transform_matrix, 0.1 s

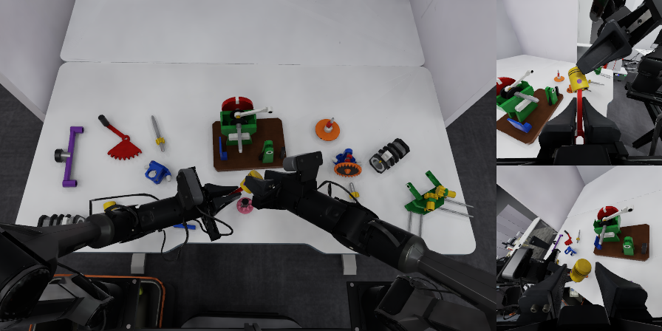R 235 -29 216, 55 68 -49, 42 -73 -55, 49. L 217 26 174, 37 -89 -25, -92 -39 3, 8. Camera -1 3 849, 39 -1 -92, 1 -100 2
right matrix: 0.725 0.418 0.548 0.235 -0.097 -0.725 0.682 -0.029 0.682 -0.547 -0.485 0.216; gripper: 0.049
left matrix: 0.127 -0.920 0.370 0.217 -0.218 -0.390 -0.895 0.026 0.968 0.033 -0.250 0.174; gripper: 0.008

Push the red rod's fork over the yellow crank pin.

right matrix: 0.666 0.517 0.537 0.233 0.098 -0.775 0.624 -0.028 0.739 -0.363 -0.567 0.216; gripper: 0.056
left matrix: -0.061 -0.930 0.362 0.219 -0.314 -0.327 -0.891 0.027 0.947 -0.168 -0.273 0.175; gripper: 0.000
